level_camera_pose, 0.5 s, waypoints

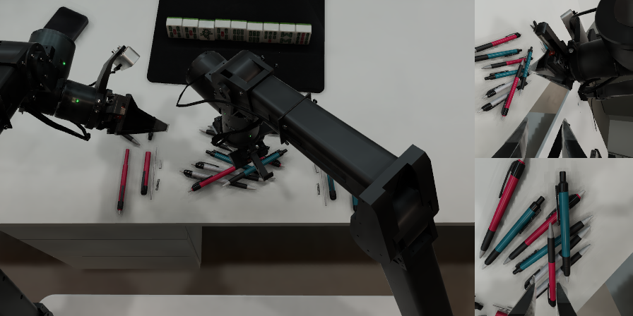R 6 768 319, 0 100 1, 46 1 -89, 19. L -124 669 321, 88 47 -7, 41 -82 -40, 30. Camera 850, 0 93 37, 100 0 0
R502692330500600501546501411019 L469667330588547493541418460030

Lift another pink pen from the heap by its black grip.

R504707331500600500546500411018 L472669330588547493541418460031
